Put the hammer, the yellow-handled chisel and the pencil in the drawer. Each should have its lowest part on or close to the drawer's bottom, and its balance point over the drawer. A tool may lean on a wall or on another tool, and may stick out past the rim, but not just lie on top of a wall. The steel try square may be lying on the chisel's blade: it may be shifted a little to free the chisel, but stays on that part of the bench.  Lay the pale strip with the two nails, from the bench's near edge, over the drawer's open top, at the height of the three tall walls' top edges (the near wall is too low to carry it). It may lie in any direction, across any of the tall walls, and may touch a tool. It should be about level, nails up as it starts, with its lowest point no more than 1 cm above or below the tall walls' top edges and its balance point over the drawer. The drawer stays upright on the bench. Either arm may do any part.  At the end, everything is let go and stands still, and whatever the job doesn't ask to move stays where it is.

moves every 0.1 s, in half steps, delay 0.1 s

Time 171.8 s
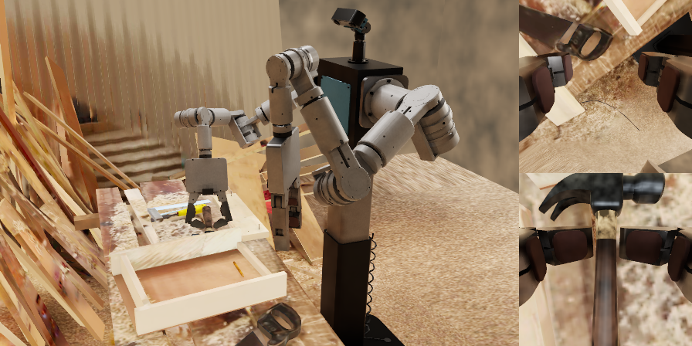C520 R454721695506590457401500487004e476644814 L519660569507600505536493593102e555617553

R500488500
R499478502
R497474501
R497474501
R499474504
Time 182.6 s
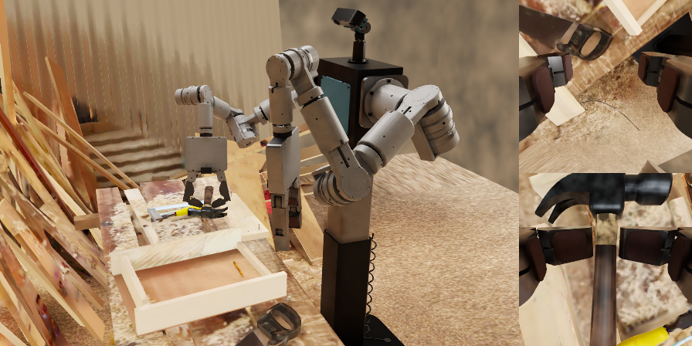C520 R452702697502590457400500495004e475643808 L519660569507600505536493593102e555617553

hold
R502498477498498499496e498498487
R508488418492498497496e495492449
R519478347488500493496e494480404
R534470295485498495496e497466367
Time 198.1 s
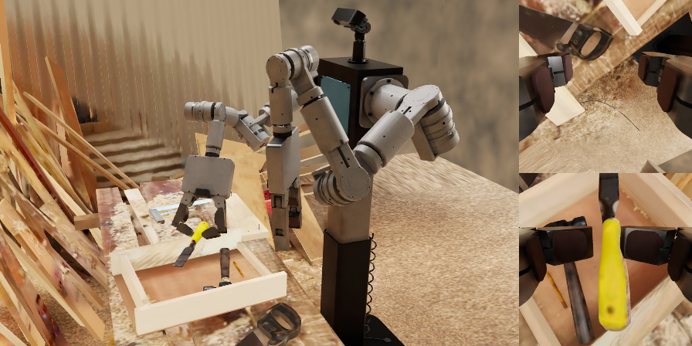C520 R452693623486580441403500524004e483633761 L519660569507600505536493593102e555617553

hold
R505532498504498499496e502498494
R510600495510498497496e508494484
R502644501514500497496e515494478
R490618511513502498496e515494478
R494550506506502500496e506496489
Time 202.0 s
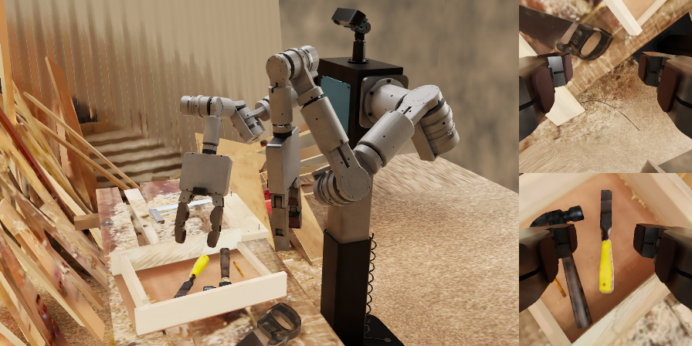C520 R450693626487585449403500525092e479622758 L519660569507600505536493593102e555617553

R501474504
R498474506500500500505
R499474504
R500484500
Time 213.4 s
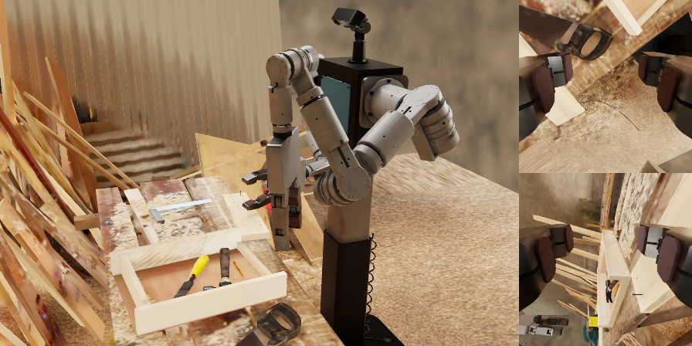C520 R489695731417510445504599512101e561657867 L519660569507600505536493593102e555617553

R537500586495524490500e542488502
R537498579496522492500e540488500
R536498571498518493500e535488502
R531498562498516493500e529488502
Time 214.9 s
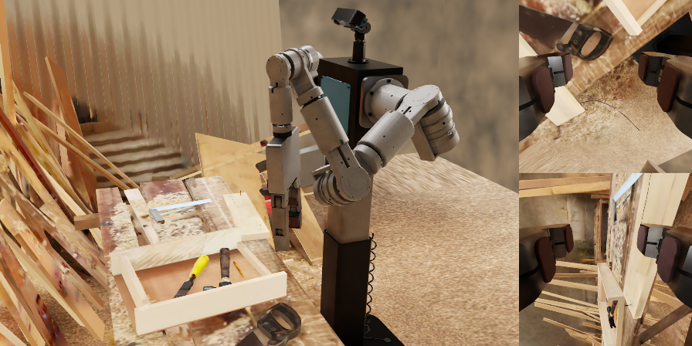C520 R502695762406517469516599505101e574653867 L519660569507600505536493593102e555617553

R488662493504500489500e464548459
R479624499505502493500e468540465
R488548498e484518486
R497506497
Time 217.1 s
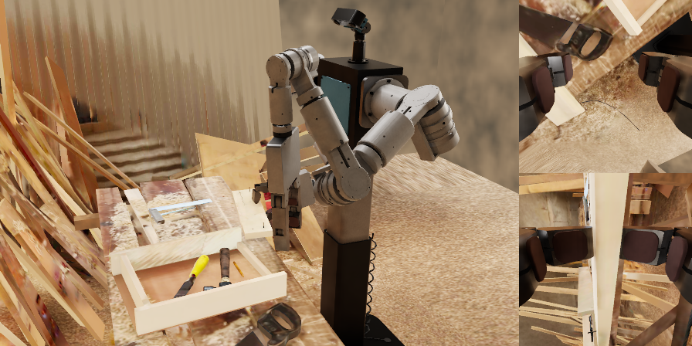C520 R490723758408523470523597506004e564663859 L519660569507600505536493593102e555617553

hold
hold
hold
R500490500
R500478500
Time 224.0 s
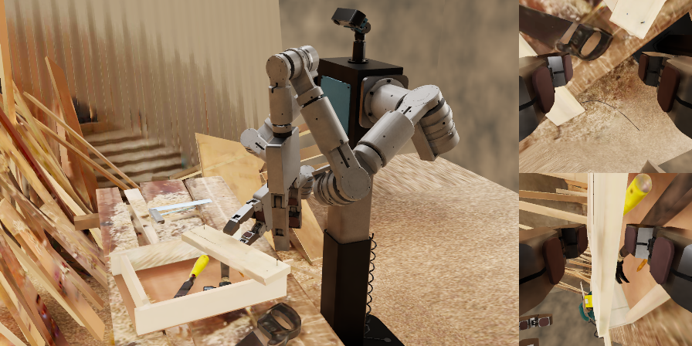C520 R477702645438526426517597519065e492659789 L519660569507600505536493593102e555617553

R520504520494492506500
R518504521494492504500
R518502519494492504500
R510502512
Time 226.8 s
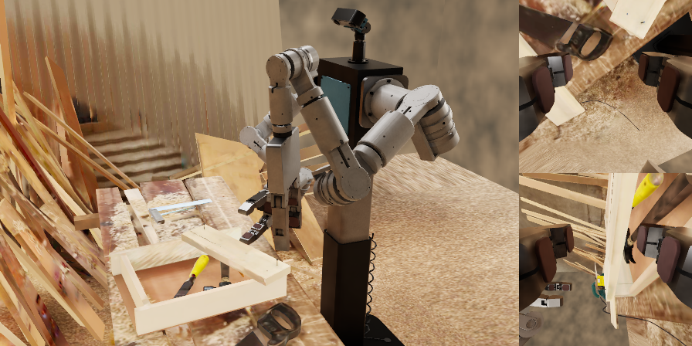C520 R488694655447511416506599509101e491660804 L519660569507600505536493593102e555617553

hold
hold
hold
hold
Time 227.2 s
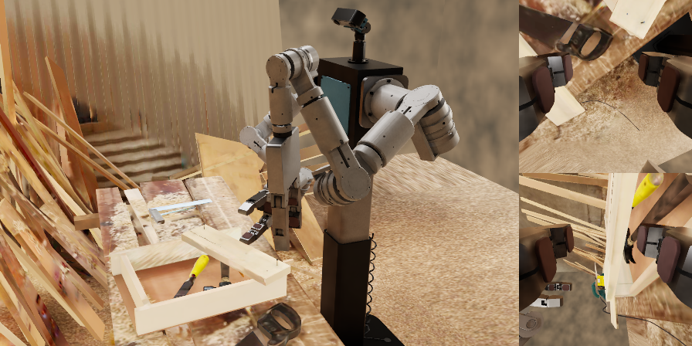C520 R488694655447511416506599509101e491660804 L519660569507600505536493593102e555617553

done
